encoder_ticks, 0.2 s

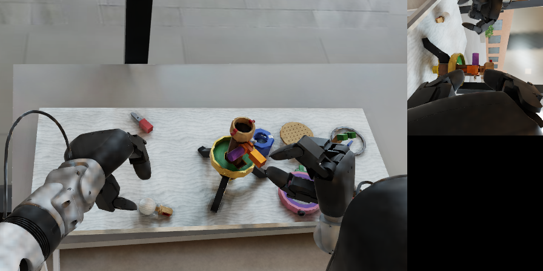R joints -17 -23 33 19 -47 -28 -70, 296 -24 171, 42 89 -15, 13 11 99, 28, tips -20 80 124, -18 115 115, -53 60 56. L joints -35 85 -60 -13 -24 5 6, 281 173 117, -10 -47 -88, 93 -35 8, 42, tips 4 57 129, 4 107 133, 42 40 58. Camera -135 202 780, 61 -16 -78, -8 -99 14
1854,1784,2428,2269,1510,1725,1249,28,-20,80,124,-18,115,115,-53,60,56,1644,3015,1370,1896,1780,2108,2114,42,4,57,129,4,107,133,42,40,58

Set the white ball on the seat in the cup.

1854,1784,2428,2269,1510,1725,1249,33,-20,81,124,-18,114,115,-53,60,56,1665,3004,1371,1875,1708,2185,2161,47,4,57,129,4,106,132,42,40,58
